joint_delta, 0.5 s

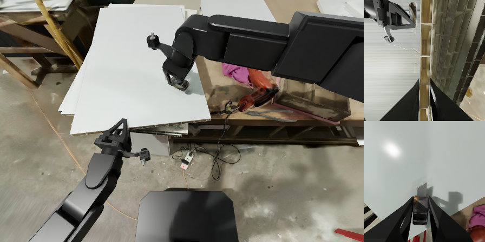R joints -72 15 86 -85 -74 -6 69, 582 54 172, 13 30 -94, 90 -43 -1, 31. L joints -23 -29 -18 116 -73 5 -19, 438 203 129, 99 -15 -1, -1 1 -100, 16. Torso joints 40. Base. Camera 219 25 524, 50 0 -87, 0 -100 0

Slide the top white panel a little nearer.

R496497496500500500500469 L500500500500500500500484 B500500500
